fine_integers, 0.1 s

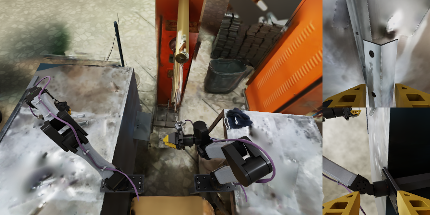R 183 14 107, 2 98 -21, -3 -20 -98, 35. L 325 546 92, 12 -3 -99, 99 12 12, 26. Camera -81 46 921, 49 -1 -87, 0 -100 1
18290,1370,10666,-17772,413,-31,3523,32506,54619,9202,20131,22591,855,2555

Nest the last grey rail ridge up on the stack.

18286,1368,10706,-17762,405,-42,3538,30716,57010,5650,19949,24046,123,55
